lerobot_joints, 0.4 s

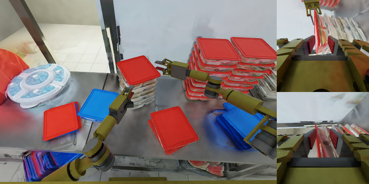R joints -51 76 -142 50 -39 24 -17, 759 -132 274, 62 76 -21, -13 -16 -98, 35. L joints -83 -97 157 -105 67 53 35, 529 32 285, 91 -34 -22, -21 7 -97, 35. Torso joints 359. Base. Head 0 49. Camera 64 0 810, 65 -1 -76, -1 -100 0
{"right_j1.pos": -51.4, "right_j2.pos": 75.6, "right_j3.pos": -141.9, "right_j4.pos": 49.8, "right_j5.pos": -39.2, "right_j6.pos": 24.3, "right_j7.pos": -17.1, "right_grip.pos": 42, "left_j1.pos": -83.1, "left_j2.pos": -97.3, "left_j3.pos": 157.1, "left_j4.pos": -104.8, "left_j5.pos": 66.6, "left_j6.pos": 53.0, "left_j7.pos": 34.9, "left_grip.pos": 42, "t1.pos": 358.6, "forward.pos": 0.0, "left.pos": 0.0, "turn_left.pos": 0.0, "pan.pos": 0.0, "tilt.pos": 49.3}

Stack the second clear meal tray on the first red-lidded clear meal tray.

{"right_j1.pos": -51.4, "right_j2.pos": 75.6, "right_j3.pos": -141.9, "right_j4.pos": 49.8, "right_j5.pos": -39.2, "right_j6.pos": 24.3, "right_j7.pos": -17.1, "right_grip.pos": 44, "left_j1.pos": -86.9, "left_j2.pos": -86.4, "left_j3.pos": 147.1, "left_j4.pos": -112.5, "left_j5.pos": 47.9, "left_j6.pos": 45.2, "left_j7.pos": 42.8, "left_grip.pos": 43, "t1.pos": 358.6, "forward.pos": 0.0, "left.pos": 0.0, "turn_left.pos": 0.1, "pan.pos": 0.0, "tilt.pos": 49.2}
